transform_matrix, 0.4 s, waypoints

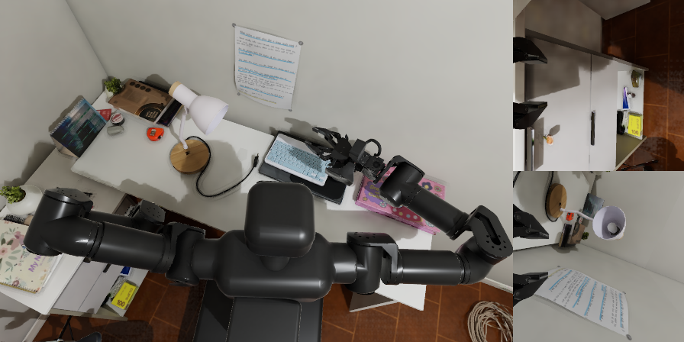R 402 -122 252, 53 85 0, 79 -50 35, 42. L 184 520 -25, 20 54 -82, -94 34 0, 50. Camera -164 47 1064, 47 1 -88, 3 -100 1
right matrix: -0.295 0.795 0.530 0.402 0.190 -0.495 0.848 -0.122 0.936 0.351 -0.005 0.252; gripper: 0.042
left matrix: -0.281 -0.939 0.197 0.184 -0.770 0.343 0.539 0.520 -0.573 0.000 -0.819 -0.025; gripper: 0.050

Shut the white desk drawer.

done
